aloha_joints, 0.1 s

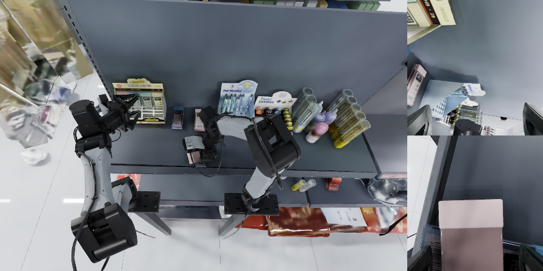R joints 33 94 48 -37 -25 -71, 195 -21 24, -14 42 -90, 96 27 -3, 70. L joints 24 45 32 -9 55 -72, 280 203 246, 81 -54 -22, 18 -12 98, 75. Camera -181 -26 844, 50 -1 -87, 2 -100 3
[0.412, 0.793, 0.564, -0.155, 0.962, -1.252, 0.76, 0.572, 1.634, 0.833, -0.650, -0.442, -1.237, 0.72]

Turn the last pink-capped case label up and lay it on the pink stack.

[0.412, 0.793, 0.564, -0.155, 0.962, -1.252, 0.76, 0.571, 1.636, 0.836, -0.652, -0.440, -1.241, 0.70]
